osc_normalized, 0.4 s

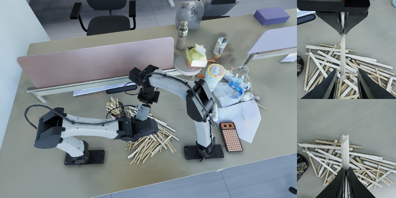R 247 -35 119, 0 0 -100, -30 -95 0, 8. L 154 -12 128, 69 -26 -67, -32 -95 5, 34. Camera -200 -24 896, 52 -1 -85, -4 -100 -1

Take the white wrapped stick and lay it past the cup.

[0.000, 0.000, 0.000, 0.000, 0.000, 0.000, 0.93, 0.000, 0.001, 0.002, 0.000, -0.006, 0.002, 0.31]
